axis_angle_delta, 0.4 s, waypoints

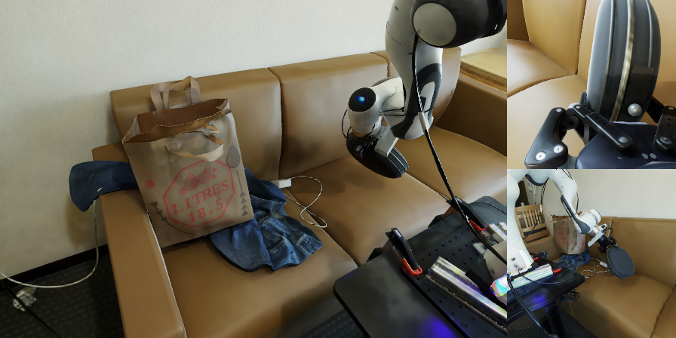R 546 -192 201, 19 -62 -76, -26 72 -65, 76. Camera 32 617 802, 64 -39 -67, -47 -88 6

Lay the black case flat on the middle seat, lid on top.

position: -4.4 2.7 1.4; rotation: -0.35 -0.09 0.93 4.4; gripper: 3.5
